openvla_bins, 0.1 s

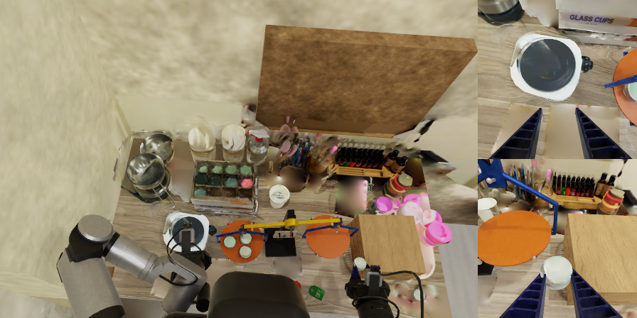R 381 332 1119, 4 -57 82, 100 -1 -6, 31. L -150 302 1163, -6 -12 99, 100 -5 6, 46. Camera 1301, 2 -48 -88

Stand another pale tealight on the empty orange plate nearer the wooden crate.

121 121 133 125 123 125 49 128 128 128 128 128 128 113
